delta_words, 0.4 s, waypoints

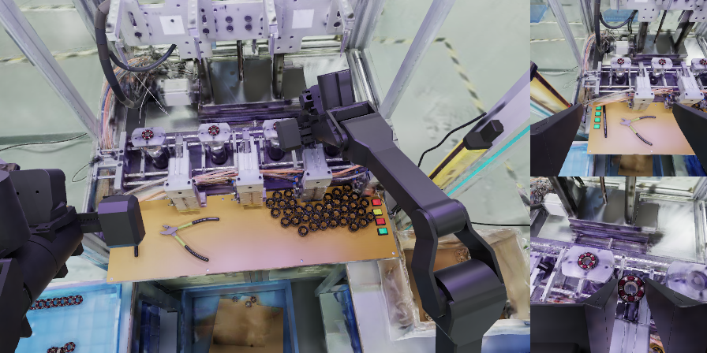R 109 624 449, -19 75 63, 96 0 29, 21. L -247 444 185, -7 66 75, 100 -1 10, 86. Camera 832, 1 89 45, 100 -1 0

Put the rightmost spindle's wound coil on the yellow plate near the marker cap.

R left 205 down 12 near 132 ccw 24 close 7 L right 0 tipaway 0
